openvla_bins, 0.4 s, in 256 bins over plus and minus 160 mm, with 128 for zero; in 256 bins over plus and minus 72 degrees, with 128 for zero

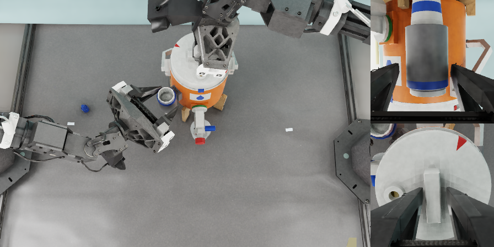R 28 -137 638, -24 26 93, 0 -96 27, 21. L -41 -49 698, 62 -46 63, -69 -71 17, 51. Camera 810, 0 -28 -96

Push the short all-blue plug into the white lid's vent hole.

136 121 100 128 128 128 78 94 143 116 125 125 120 199
